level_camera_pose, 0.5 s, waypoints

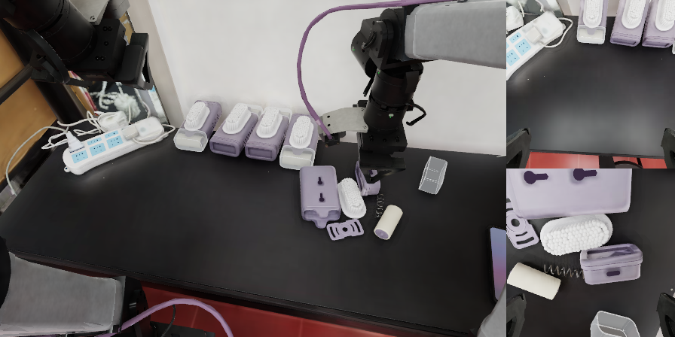R 174 445 401, -2 100 6, 11 -6 99, 90. L -214 250 394, 6 89 45, 99 1 -17, 90. Camera 562, -6 75 65, 100 8 0
R544611350498600506511494599090 L446562349506589545599501483090

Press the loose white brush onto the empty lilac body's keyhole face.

R540617348500600500496500600090
